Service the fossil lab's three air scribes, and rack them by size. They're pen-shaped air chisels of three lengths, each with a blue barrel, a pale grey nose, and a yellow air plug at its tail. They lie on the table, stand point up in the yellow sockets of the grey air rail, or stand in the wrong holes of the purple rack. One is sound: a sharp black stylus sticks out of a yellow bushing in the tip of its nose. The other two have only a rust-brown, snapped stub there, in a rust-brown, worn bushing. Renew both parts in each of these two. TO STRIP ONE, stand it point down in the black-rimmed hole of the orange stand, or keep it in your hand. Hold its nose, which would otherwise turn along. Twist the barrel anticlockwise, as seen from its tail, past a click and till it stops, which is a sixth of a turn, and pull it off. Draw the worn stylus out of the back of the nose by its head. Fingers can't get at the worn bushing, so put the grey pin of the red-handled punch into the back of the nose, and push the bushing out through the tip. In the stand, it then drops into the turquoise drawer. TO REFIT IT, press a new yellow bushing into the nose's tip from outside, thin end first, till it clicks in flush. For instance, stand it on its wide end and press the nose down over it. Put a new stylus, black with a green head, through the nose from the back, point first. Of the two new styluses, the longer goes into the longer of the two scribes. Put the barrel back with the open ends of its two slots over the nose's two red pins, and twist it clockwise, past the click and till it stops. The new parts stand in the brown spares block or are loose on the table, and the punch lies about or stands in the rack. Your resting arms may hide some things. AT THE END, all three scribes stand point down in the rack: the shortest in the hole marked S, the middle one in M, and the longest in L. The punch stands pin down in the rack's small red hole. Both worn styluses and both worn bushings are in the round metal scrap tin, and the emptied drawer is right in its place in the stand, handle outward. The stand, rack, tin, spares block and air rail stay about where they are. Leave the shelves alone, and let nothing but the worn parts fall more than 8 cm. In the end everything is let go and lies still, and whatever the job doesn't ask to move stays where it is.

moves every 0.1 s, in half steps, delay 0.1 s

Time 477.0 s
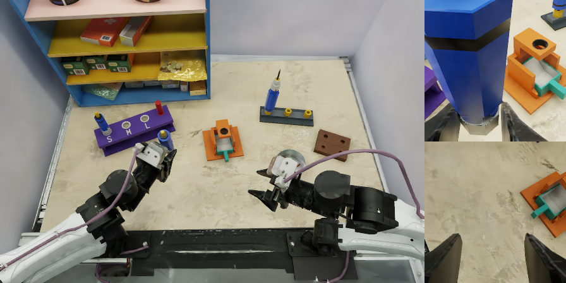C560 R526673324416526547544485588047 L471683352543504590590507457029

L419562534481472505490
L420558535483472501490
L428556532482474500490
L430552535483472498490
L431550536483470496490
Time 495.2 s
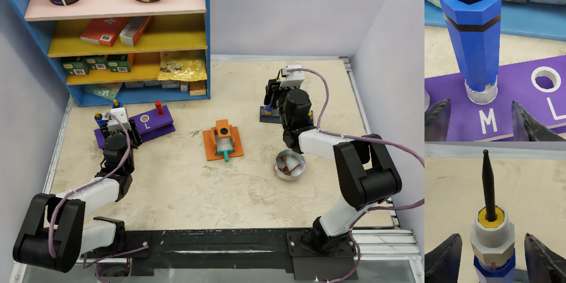C560 R552696417492510599600504508047 L431706384475519595597498526045

R502500499502502499460
R502500499500502497460
R502500499500502497465
R503502500502502499473
R503502500500502500473
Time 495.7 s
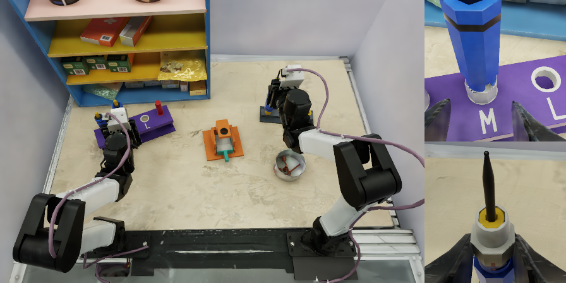C560 R552695417491510599600504508028 L431706384475519595597498526045

R502502499500502500473
hold
hold
R504502499
hold
hold
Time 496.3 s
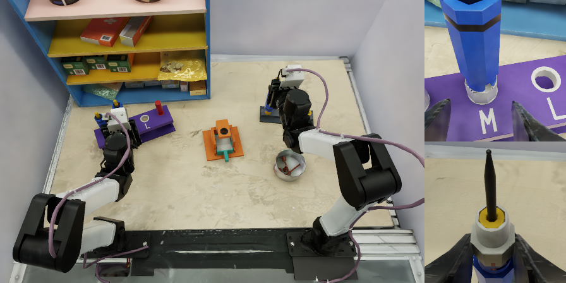C560 R553695417492510599600503508028 L431706384475519595597498526045

hold
R502486499 L498488494504496489500
R502472499 L494476490508494478500
R500454500 L495458481512492464500
R499436498 L494446477513490453500
R500418497 L497444471510490447500
R500400497507498502490 L498448473508492444500
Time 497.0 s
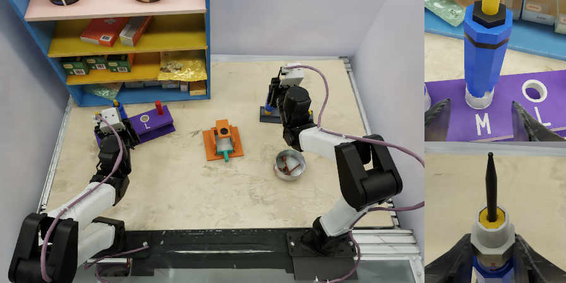C560 R553695417493514599600502507028 L431699382474515595595483528045

R488394502504496517490 L502444475507492442500
R474398506501494533490 L502440475508494441500
R438400510494490546490 L503440472508494441500
R410400510492488556490 L503440469508494441500
R394406505491488555490 L504446471508496447506
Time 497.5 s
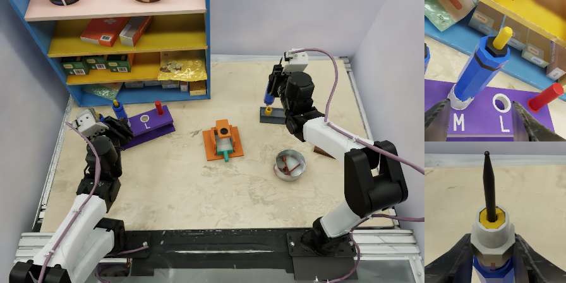C560 R550684419492516598599512506028 L430686377474513596583453530045

R385418500493486550490 L505452475506496451506
R388440497489488546490 L504458476504498455500
R424468496488492533490 L503472485502498467500
R428470492488494533490 L503468485503498469500
R424460487490494535490 L502462483504498468500
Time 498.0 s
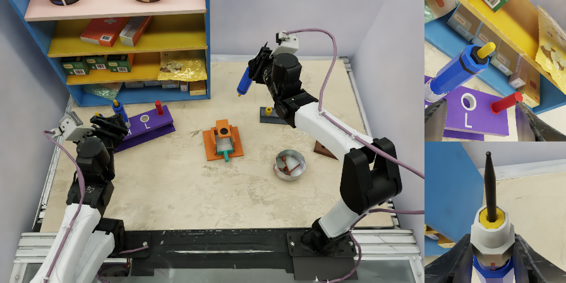C560 R533673420482518597593535511028 L430677373474514596568433529051

R408446486491494539490 L502450480506498464500
R422444487497494534490 L502452483508498470500
R422446484497496534490 L502454483508498470500
R425452482495498535490 L502462483507498468500
R412448482494498536490 L502454480507498465500
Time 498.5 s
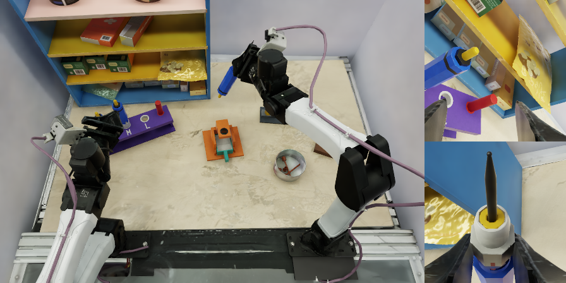C560 R520670418476522595587549511028 L430671370474513596556422526051

R426450483497498531490 L500458484507498471500
R424450480497498534490 L502458483508498470500
R427450478497500534490 L500460482507498468500
R415448477495500538490 L500456482509498464500
R428450479497498531490 L499458483507498471500
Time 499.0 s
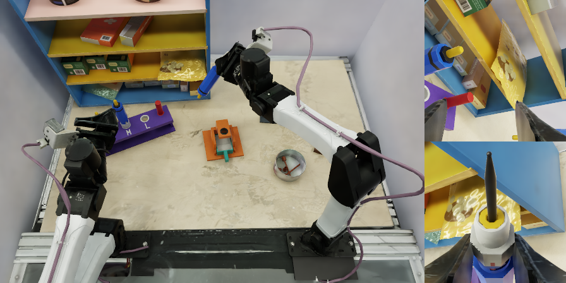C560 R506667415472523593579561509028 L429666368475513596542412523051

R424450475496496532490 L500460484508498470500
R427450475496498532490 L500464484507498468500
R416446474495500538490 L500460484509498464500
R429450474497498531490 L500462484510498471500
R426454471497498534490 L500462484511498470500
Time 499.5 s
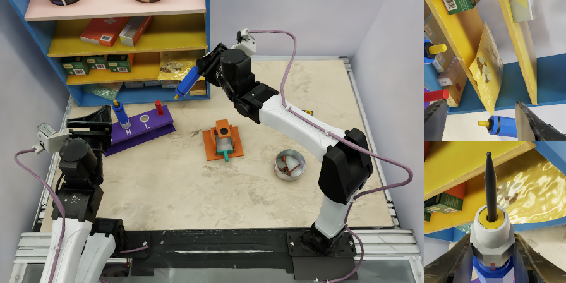C560 R491664411467523592570571508028 L429661366475513596527406520051

R428454469494498534490 L501466486510500468500
R419448469495500538490 L498464486510498465500
R432450471497498534490 L498466488510500471500
R428452466495498535490 L501466489511500470500
R428452466495498535490 L501466489512500467500
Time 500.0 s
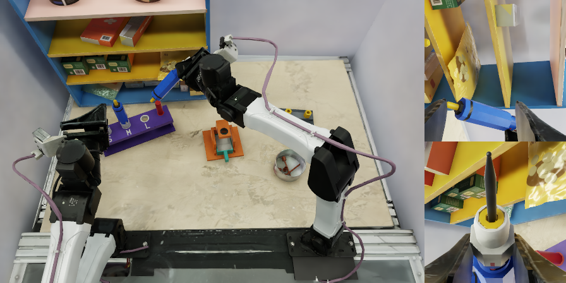C560 R478663405462522590561579506028 L428658365475512596512402515051

R419446466494500539490 L501466489512498464500
R433450467497498534490 L499470490510498471500
R431452461495498535490 L498470491511498470500
R431454461494498536490 L496472493513498468500
R421448462493500542490 L498472494513498466500
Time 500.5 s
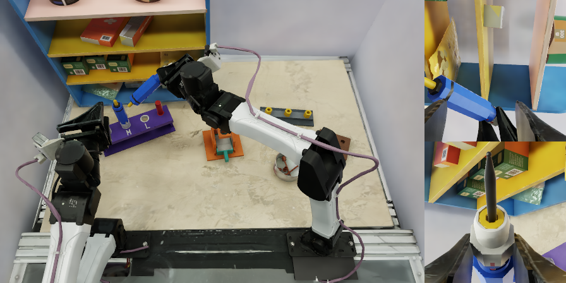C560 R465662400458522588551586503028 L427656365476511596496401511051

R436450464494498536490 L498476494511498473500
R434454459494498536490 L499480496509500480500
R434452456494498539490 L499482496507500486500
R430448457493500542490 L499484496505500491500
R440450459494498539490 L499484496505500493500
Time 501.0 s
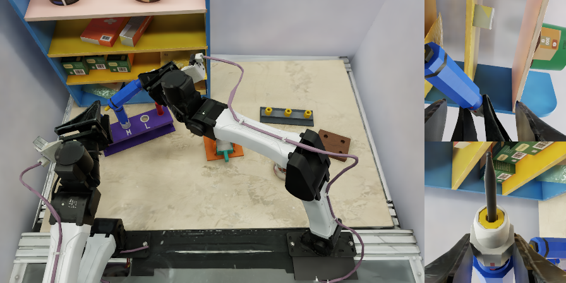C560 R452662393455520587539592499028 L427654365476511596485401507051

R445450460496498539490 L499484496503500495500
R457448468496498539490 L499484496
R465440474498500538490 L501486494
R467438476500500537490 L501486494
R470436476501500536490 L502492496
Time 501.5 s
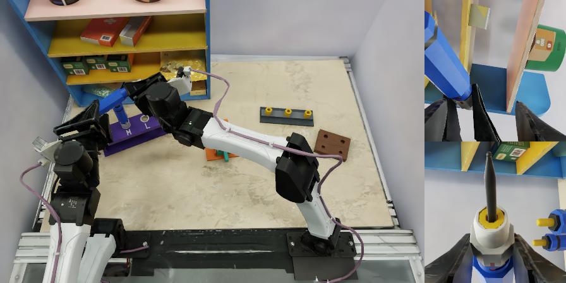C560 R444664387451520585530595494028 L427653365476510597482402506051

R472436476501500533490
R475438479501498533490 L500506500
R478438480502498530490 L500508500
R479438481502498530490 L500506500
R479438481502498530490
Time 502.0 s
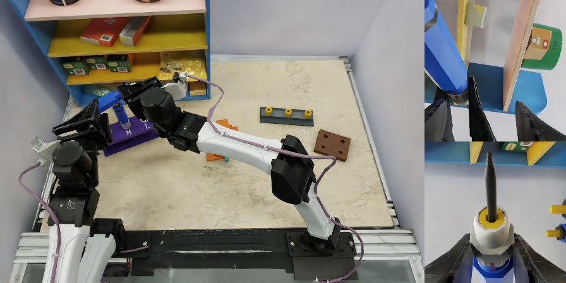C560 R440664385450518585524597493028 L427652364476510597482402505051

R480438483502498527490
R486440486502500524490
R490440488504500523490
R494442490502500522490
R494444490502500522490
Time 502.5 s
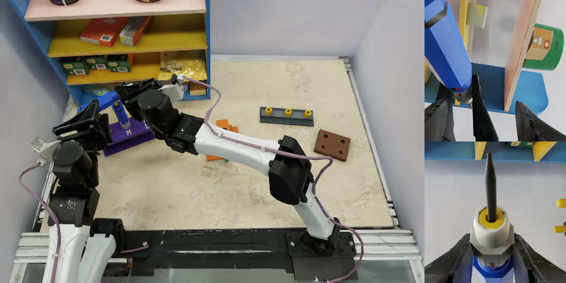C560 R438663384450517585521598492028 L427652364476510597482402506051

R494444490504498520490
R494446490504498520490
R495458491504498515490
R499470496502498509490
R502482499
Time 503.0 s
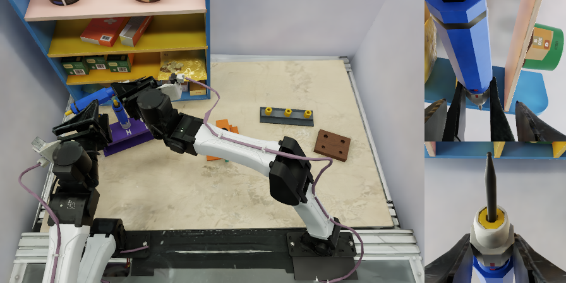C560 R437658383448512585513599493028 L427652364476510597482402506051

R503490500
R503496500
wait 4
R504500499
R504500499
R503500500
R503500500
hold
hold
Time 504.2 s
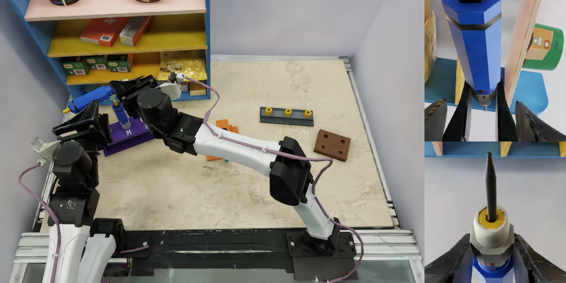C560 R437656382448511585511599494028 L427652364476510597482402506051

R504498502
R503496500
R503496500
R502496499
R502496499 L493504519502500499500
R502496499 L487508534
R502496499 L486510540502500496500
R502496499 L492514543
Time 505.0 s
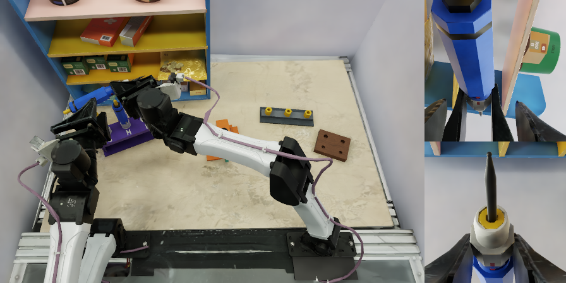C560 R437657382448512585512599493028 L425652366474509596482402505051

R503496500 L501512538500506497500
L500504534503506497500
L499502524504504499500
L499502521
R499506498 L500502518
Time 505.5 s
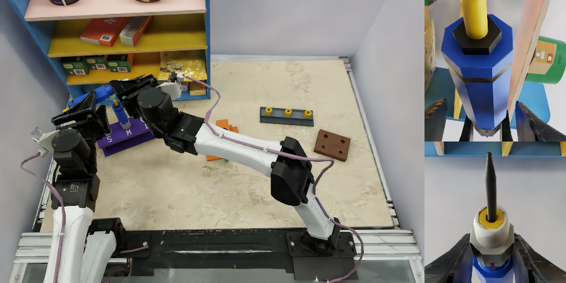C560 R437656382448511585511599494028 L423653372475510596481402506051

R499506498 L499506521
R500506500 L499510524
R500506500 L499510524
R501506502 L498508517
R500506500 L499506511
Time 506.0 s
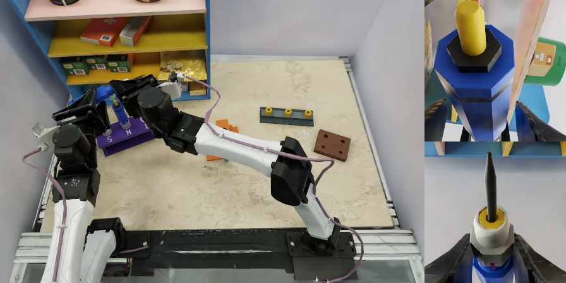C560 R437655382448511585511599494028 L423654375475510596481402505051

R500506500 L501504504
R500506500 L503504503
R500506500 L503506503
R500506500 L503506503
R500506500 L503506503
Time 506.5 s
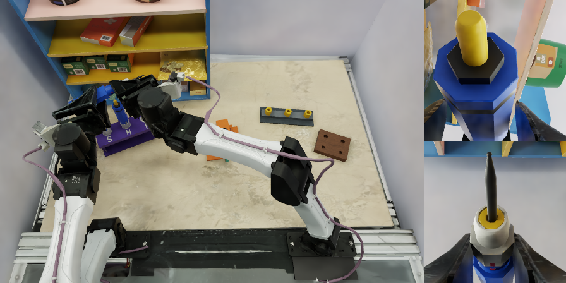C560 R437656382448511585511599494028 L423654376476510596481402505051

L501506502
L500504503
hold
hold
hold
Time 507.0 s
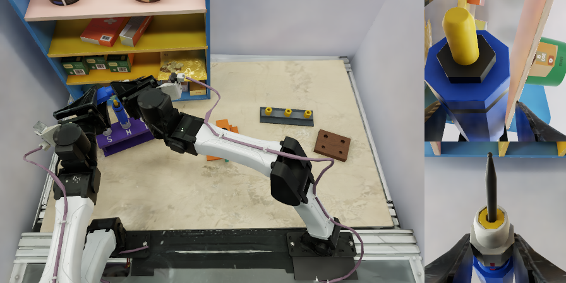C560 R437657382448512585512599493028 L423654376476509597481402505051

hold
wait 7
L500500500499500498460
L500500500499500498460
L500502500499500498460
L502500499500500500467
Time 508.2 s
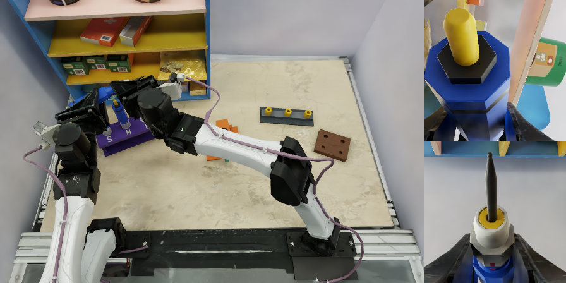C560 R437657382448512585512599493028 L423654376476509597481402505034

L502500499500500500467
L500500500499500498467
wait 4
R500498500500500500518
R500498500500500500518
R500498500500500500517
R500504500 L499494498
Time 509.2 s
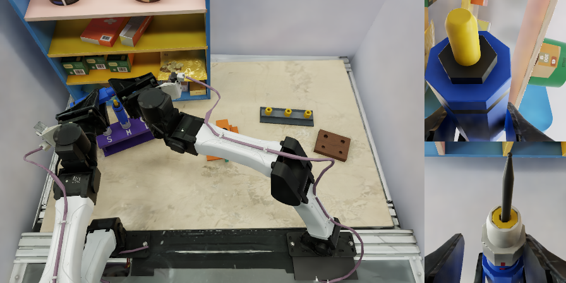C560 R437656382448511585511599494044 L423655376477511597480402506034

R498506501 L499492498
R498506501 L499492498
R498506501 L500494500
R508504485 L500494500
R518502469 L500494500
R529502457 L500494500
R532496447 L500492500
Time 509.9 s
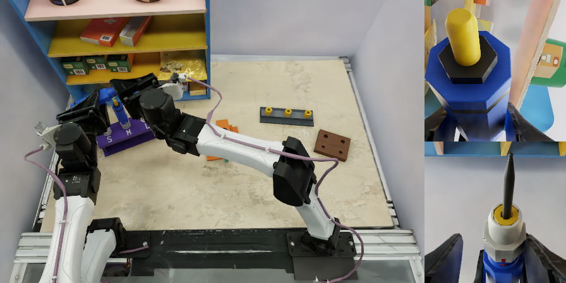C560 R439656381448512585512599494045 L423656377477512597480402507034

R544494466500498500500 L507494502502502512490
R559502487499494498500 L514492501499504521490
R552530509496494493500 L513488503501504523490
R554546518497490490500 L517488502499504530490
R559552524497488487500 L518488503500504534490
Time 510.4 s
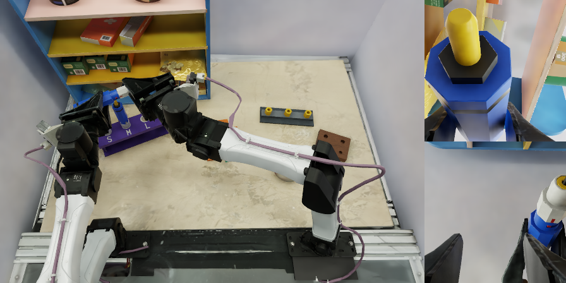C560 R450646375446506584505600497045 L424659377478515596486402512034

R558562517496484483500 L518484503500504537490
R563548513499482483500 L518482503498504538490
R566534510501478486500 L515482503499502540490
R560540507501478486500 L517480502501502538490
R560546510500478484500 L517482502499502540490
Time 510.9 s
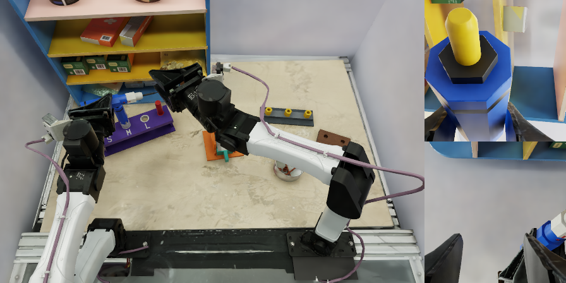C560 R467644380441504581506600499045 L429662378479518596506402519034

R557550509500476484500 L515482503498502541490
R552556509499476483500 L514482504499502540490
R528560505497482484500 L518484503497502544490
R502560499494486484500 L521488503496502548490
R482564494493488485500 L525488505494502552490
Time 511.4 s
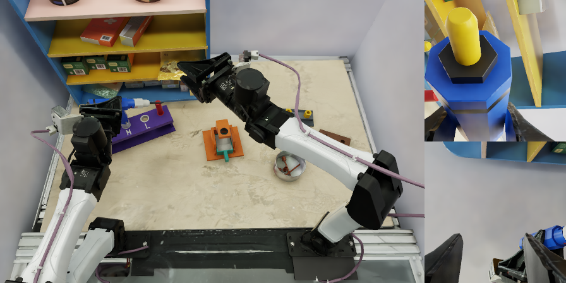C560 R482641384436500577505600504045 L434664379479520596529408525034

R475570495492490484500 L522488505494502555490
R477572498492492484500 L518490506495502556490
R480572501492494484500 L515490506495500556490
R481566503490496485500 L515490506495500556490
R483554504493498488500 L516486507495502556490
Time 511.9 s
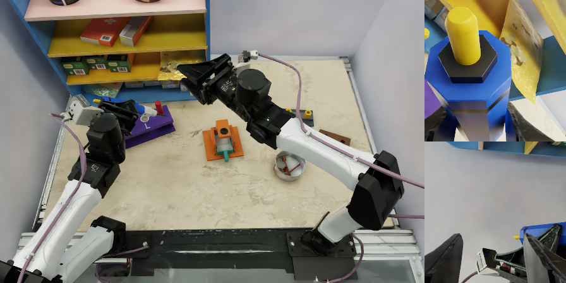C560 R482643382433502574507600504045 L442669380479523595558425531034

R485542504492498491500 L514480507496502555490
R491534505494500492500 L509480508495502554490
R497520503496500495500 L508480509495500554490
R501506502 L508480509495502554490
L508482509494502555490
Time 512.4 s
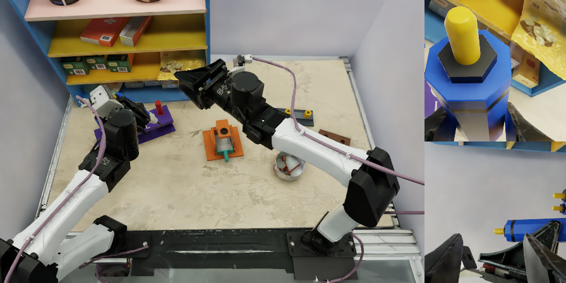C560 R480649383432507573512599501045 L447673381477524594580451533034

L505482509494502555490
L501478510495502554490
L498478510494502555490
R501496502 L493476514497500544490
L490474516501500536490
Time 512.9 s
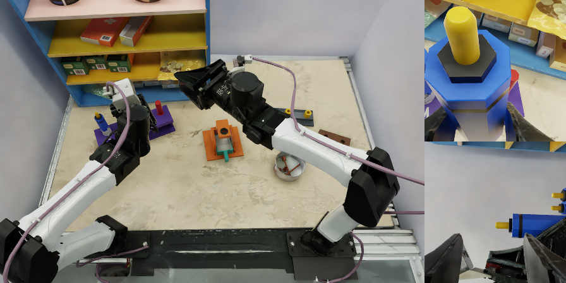C560 R480649383432508573512599501045 L449676382474526593593482531034

L488474517502498527490
L488472517505498522490
L490470516509496514490
L492468512511496507490
L494468508511496501490
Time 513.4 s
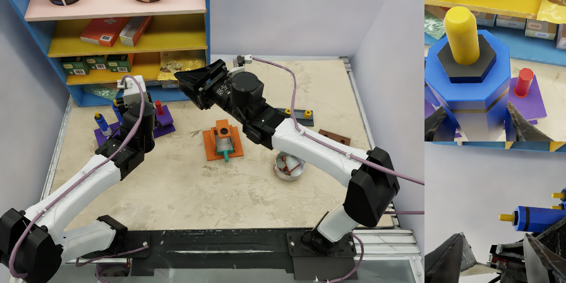C560 R480649383432508573512599501045 L449677384472526592596499529034

L492468506510496499490
L492470506510496499490
L492470506510496499490
L494472505510496499490
L495478504509496498490
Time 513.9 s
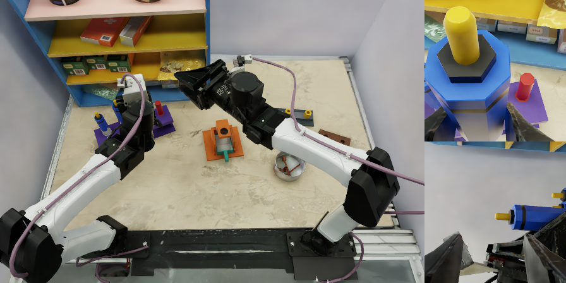C560 R480649383432508573513599501045 L449676385472524593596500529034

L496486501506498498490
L497494500
hold
hold
hold
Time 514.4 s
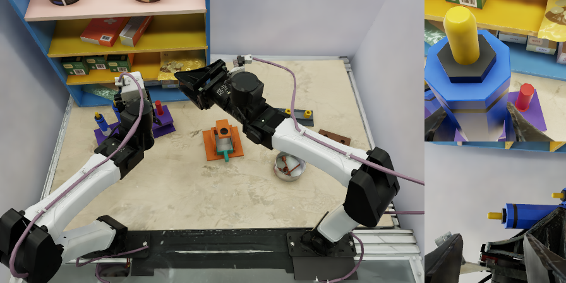C560 R480649383432508573513599501045 L448673385470521593595498531034

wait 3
L502504499
L502506499
L502506499
L502506499
L502506499
L502506499
L502506499
L502506499
L502506499
L497508518
L491508536
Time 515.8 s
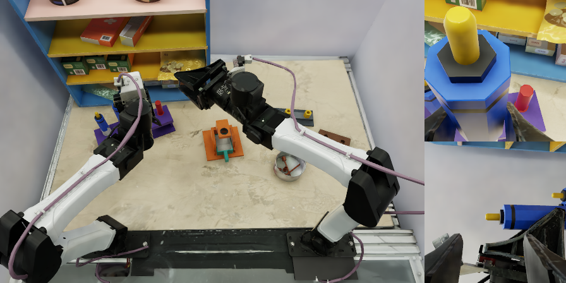C560 R480649383432508573513599501045 L448673385471521593595497531034

L487510553
L489506564501500502490
L495492566506502501490
L498478567512504498490
L500470560513504497490
